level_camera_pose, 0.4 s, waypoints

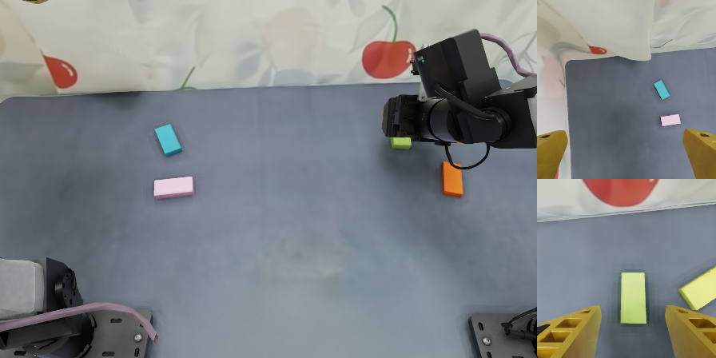R 242 465 437, 1 72 69, 100 1 -3, 52. L -292 215 376, -1 87 49, 100 1 1, 94. Camera 537, 0 83 56, 100 -1 0
R561616359501572569600501497052 L427554344499587549600501501094

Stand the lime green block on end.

R561631360504571571600500494052
